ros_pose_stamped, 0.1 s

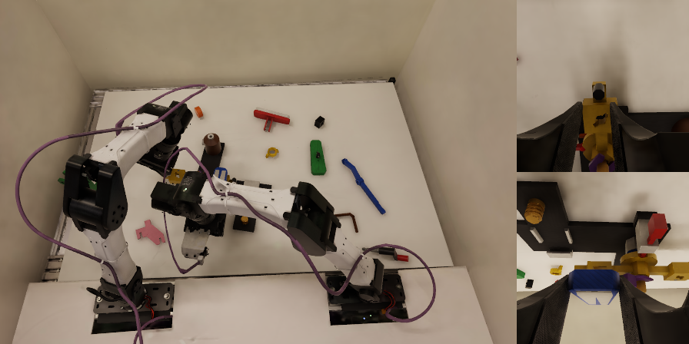R 217 92 117, 25 -6 -97, 18 98 -1, 48. L 342 242 108, 11 48 -87, 97 -23 0, 29. Camera -169 -24 945, 51 -1 -86, -4 -100 -1
right_pose: {position: {x: 0.2170, y: 0.0916, z: 0.1169}, orientation: {x: 0.088, y: 0.987, z: -0.018, w: 0.130}}
right_gripper: {position: 0.0476}
left_pose: {position: {x: 0.3420, y: 0.2420, z: 0.1081}, orientation: {x: -0.758, y: -0.601, z: -0.197, w: 0.157}}
left_gripper: {position: 0.0290}

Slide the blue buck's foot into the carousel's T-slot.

right_pose: {position: {x: 0.2169, y: 0.0918, z: 0.1172}, orientation: {x: 0.088, y: 0.987, z: -0.018, w: 0.130}}
right_gripper: {position: 0.0321}
left_pose: {position: {x: 0.3451, y: 0.2460, z: 0.0983}, orientation: {x: -0.762, y: -0.596, z: -0.200, w: 0.155}}
left_gripper: {position: 0.0300}
